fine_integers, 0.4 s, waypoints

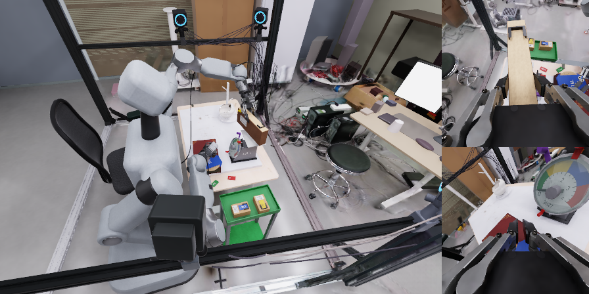R 312 263 134, 48 74 -47, 60 -67 -44, 13. L 554 280 298, 13 -63 -77, -97 -23 2, 46. Camera 126 -650 1070, 17 68 -71, 97 -23 1
31225,26329,13382,-21508,-5184,-9726,1336,55352,27972,29839,20427,-16136,7240,4600

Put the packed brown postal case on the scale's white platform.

31222,26340,13366,-21508,-5177,-9724,1400,56097,27165,28030,20266,-16225,7234,0
